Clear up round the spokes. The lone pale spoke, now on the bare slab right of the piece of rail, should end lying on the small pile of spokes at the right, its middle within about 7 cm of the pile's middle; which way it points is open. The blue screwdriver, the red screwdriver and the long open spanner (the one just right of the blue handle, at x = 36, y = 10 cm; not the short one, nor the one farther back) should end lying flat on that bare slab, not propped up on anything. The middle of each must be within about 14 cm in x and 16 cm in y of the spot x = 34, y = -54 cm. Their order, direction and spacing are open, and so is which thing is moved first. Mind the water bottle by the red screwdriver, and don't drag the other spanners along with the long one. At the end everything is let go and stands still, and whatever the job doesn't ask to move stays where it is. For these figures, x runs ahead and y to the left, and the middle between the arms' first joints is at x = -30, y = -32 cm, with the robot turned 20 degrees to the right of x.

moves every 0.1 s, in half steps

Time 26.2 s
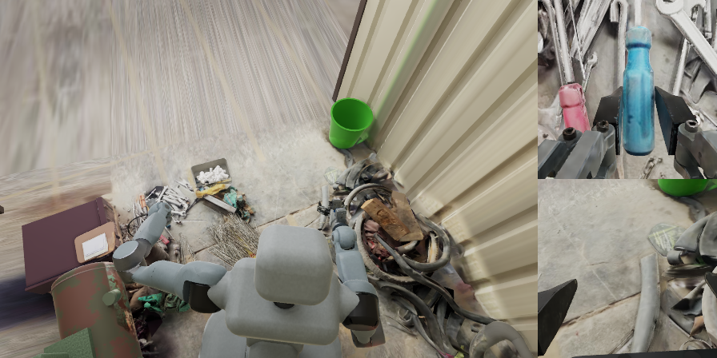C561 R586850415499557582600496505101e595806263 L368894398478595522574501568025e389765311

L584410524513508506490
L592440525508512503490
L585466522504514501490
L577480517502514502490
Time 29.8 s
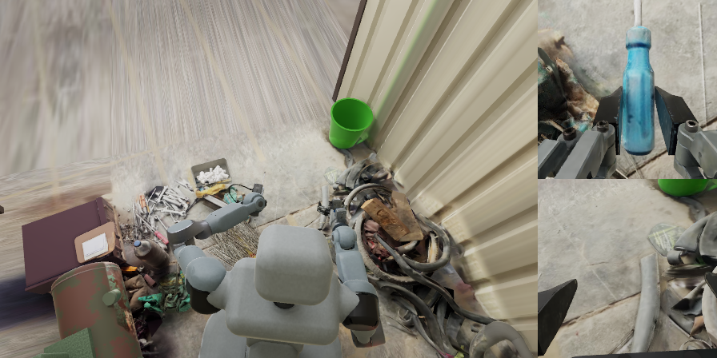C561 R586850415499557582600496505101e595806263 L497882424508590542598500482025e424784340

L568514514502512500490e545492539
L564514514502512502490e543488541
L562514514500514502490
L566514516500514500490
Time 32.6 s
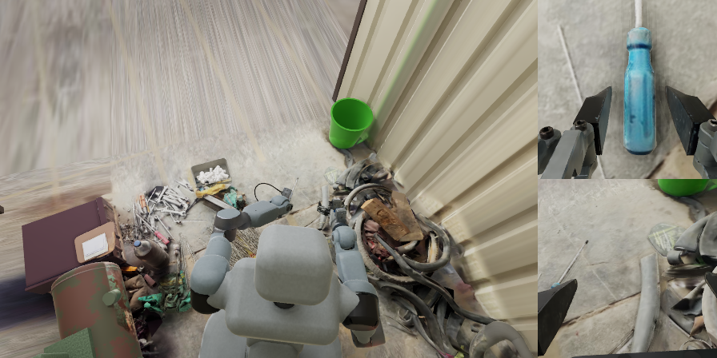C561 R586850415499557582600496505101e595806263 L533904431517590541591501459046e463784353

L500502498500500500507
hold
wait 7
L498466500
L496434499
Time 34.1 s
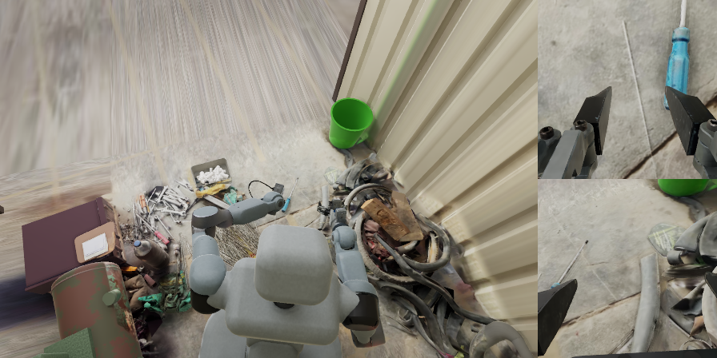C561 R586850415499557582600496505101e595806263 L520888429511590542595503468043e443780353

L453464476500488498500
L464478486500492500500
L464484488500492500500
L447488482500488500500e458488489
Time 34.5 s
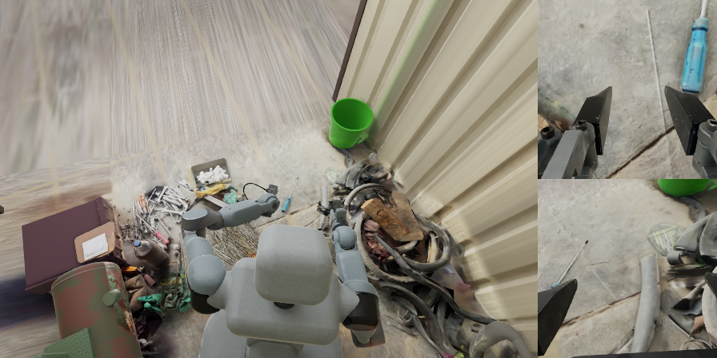C561 R586850415499557582600496505101e595806263 L510883424508590543597503475043e433779350

L429490483500484502500e450488484
L435492480500486502500
L439494479500486500500
L433498480498486502500
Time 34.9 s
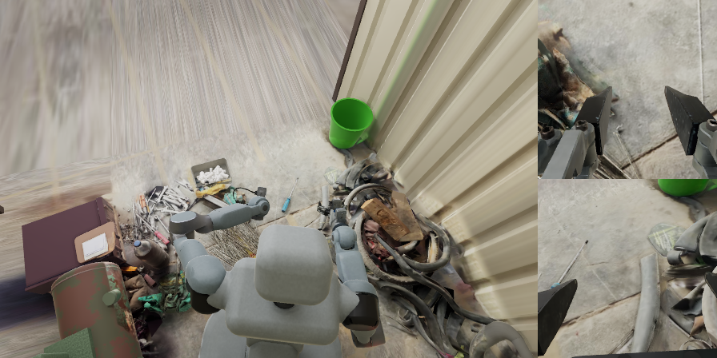C561 R586850415499557582600496505101e595806263 L495882420502590543599505486043e423777346

L435498480498486502500
L435498480500486502500
L433500480500484502500
L435498480498484500500
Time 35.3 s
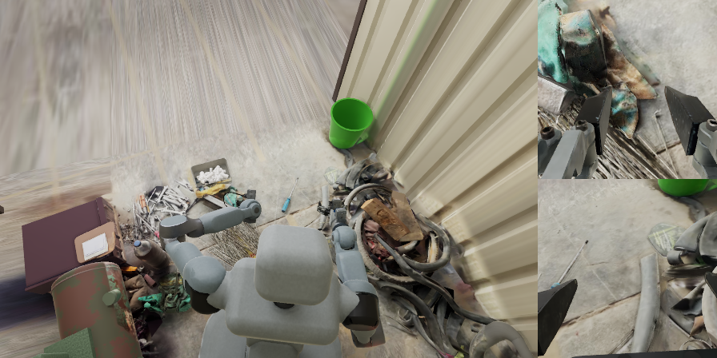C561 R586850415499557582600496505101e595806263 L481882416495590543600507497043e415776340

L435498482498486500500e465502464
L432498484500486502500e467502464
L433500478498484502500
L433498480498484502500
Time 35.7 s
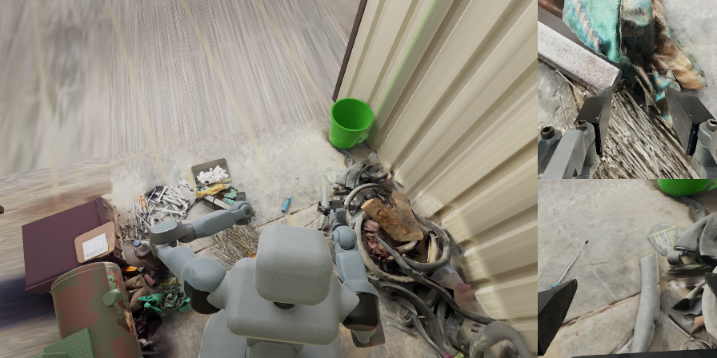C561 R586850415499557582600496505101e595806263 L467882412489591541599508508043e408775334

L434498484500486502500
L433500482500486502500
L431500480498484502500
L431498480498484500500
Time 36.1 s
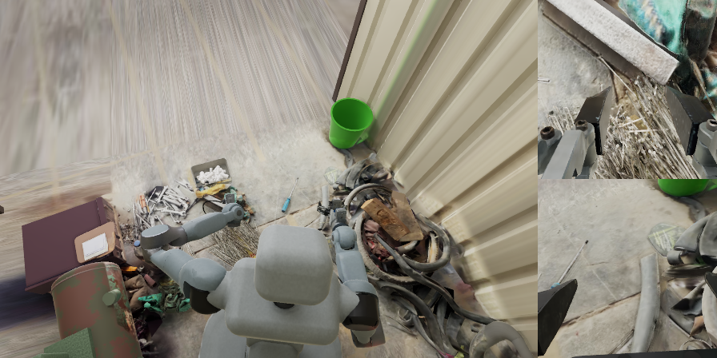C561 R586850415499557582600496505101e595806263 L453882408484591539598510518043e402772329

L431496482500486500500e473494465
L431498482500486502500e475494465
L435500480498484502500
L433500482498484502500
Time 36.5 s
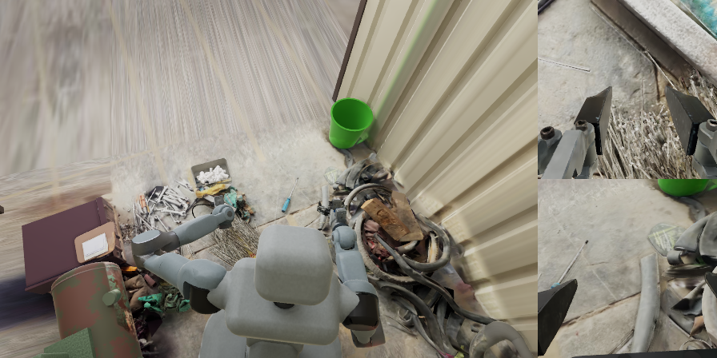C561 R586850415499557582600496505101e595806263 L439882404478591536595511529043e397770323

L429498483498484502500
L431498482498484502500
L432498484500486500500
L429500483500486500500
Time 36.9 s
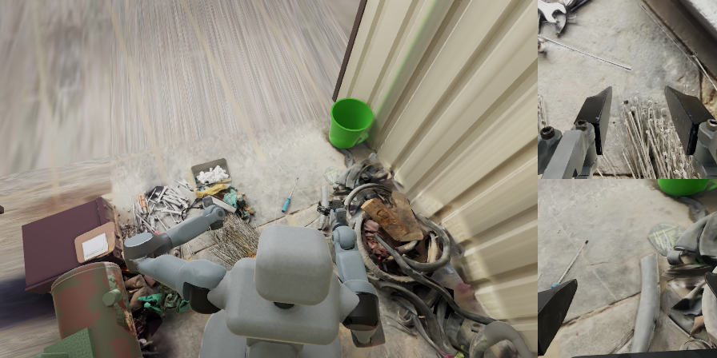C561 R586850415499557582600496505101e595806263 L425882401474591533592512538043e392766319

L427500481498484502500
L431500482498484502500e487492475
L427502483498484502500e487492473
L425504481498484502500
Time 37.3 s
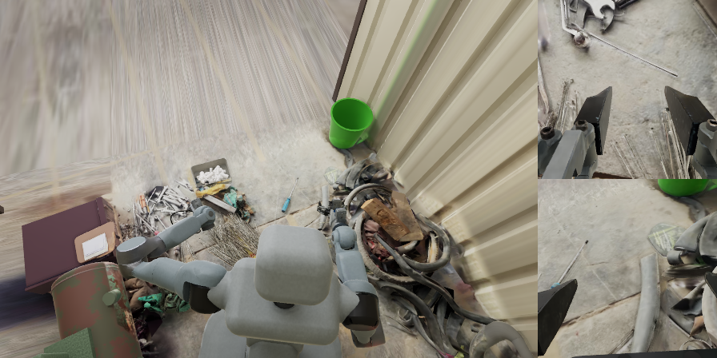C561 R586850415499557582600496505101e595806263 L413882397470591529587514547043e389764315

L425504483498484502500
L425506483498484502500
L425506483500484502500
L427508483500484502500
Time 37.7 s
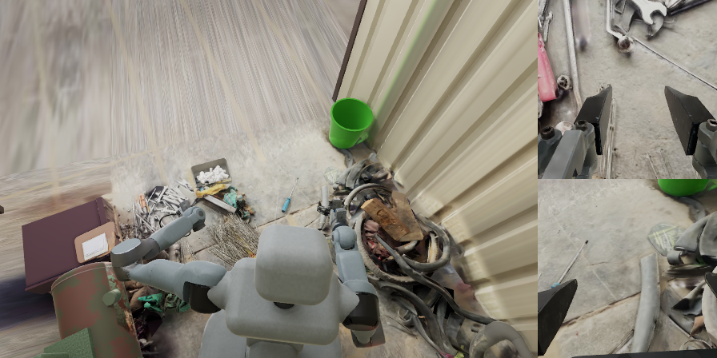C561 R586850415499557582600496505101e595806263 L399884393466591525582515556043e387761312

L425512481498484502500
L427512483498484502500
L425512483498484502500
L425514483498484500500
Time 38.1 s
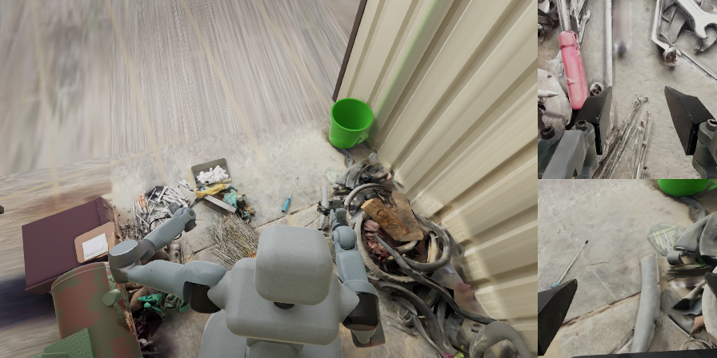C561 R586850415499557582600496505101e595806263 L386887389463591520575517564043e386760311

L425516483498484502500e501508488
L427516483498486502500e502512488
L444518485498488500500
L450514488498488500500
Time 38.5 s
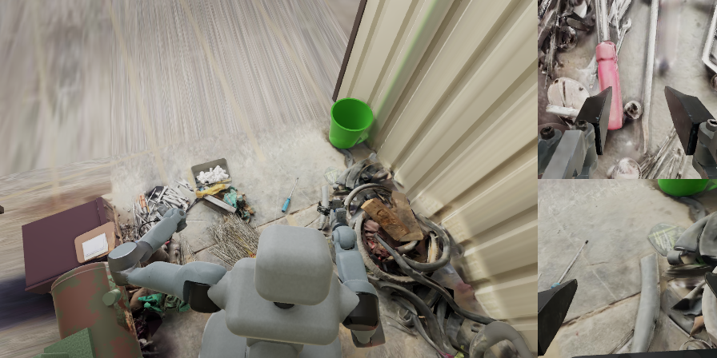C561 R586850415499557582600496505101e595806263 L372890386460591515568519570043e386761309

L463512493500490500500
L469510494500492500500
L481506496
L486504498
